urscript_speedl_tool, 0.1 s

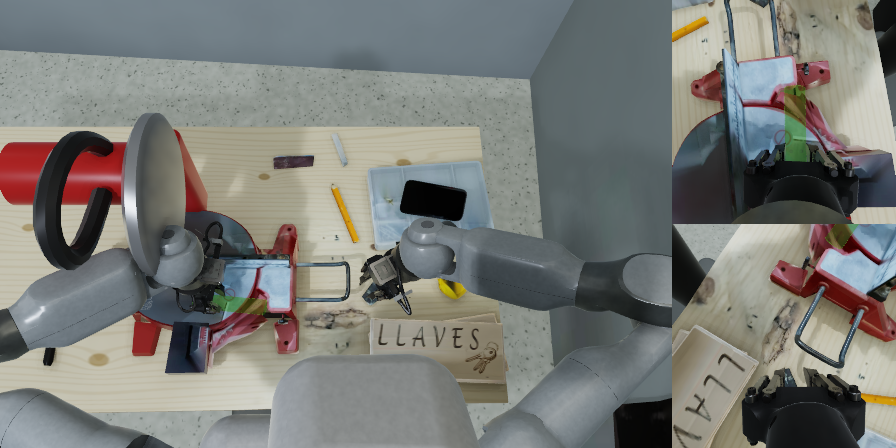R 87 1209 319, -28 96 0, -50 -14 86, 30. L -222 1190 285, 14 99 -2, -11 0 -99, 32. Camera 1294, 2 93 36, 100 -2 0

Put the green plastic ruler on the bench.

speedl(in_tool([0.000, 0.000, 0.000, 0.00, 0.00, 0.00]), a=5) # right
rq_move(171) # right
speedl(in_tool([-0.007, 0.004, -0.051, 0.00, 0.00, 0.00]), a=5) # left
rq_move(255) # left
